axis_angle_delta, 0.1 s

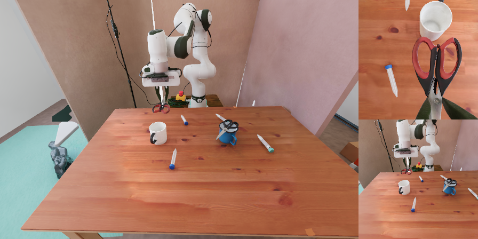R 374 -267 136, 0 -1 -100, -2 -100 1, 24. Camera 1112 -184 490, -83 1 -55, 3 100 -4

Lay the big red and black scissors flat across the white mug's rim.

position: 2.6 -0.3 0.6; rotation: 0.25 0.84 -0.48 0.3; gripper: 0.0
